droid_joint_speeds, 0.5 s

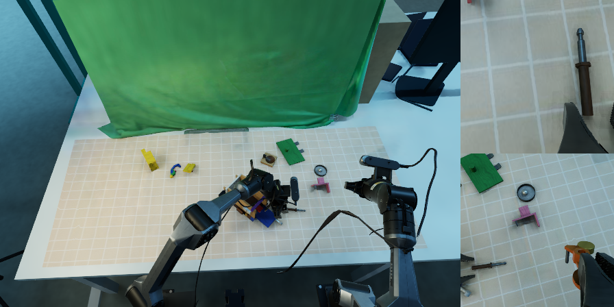R joints -13 62 -63 0 61 1, 268 -358 268, 56 -14 -82, -24 -97 0, 6. L joints -51 137 -115 -24 55 60, 313 -161 33, -6 -47 -88, -100 10 1, 32. Camera -112 33 1027, 56 0 -83, -2 -100 -2

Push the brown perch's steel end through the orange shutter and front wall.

[-0.01, 0.00, 0.00, 0.00, 0.01, 0.00, 1.00, -0.01, 0.05, -0.02, 0.00, -0.03, 0.00, 0.68]
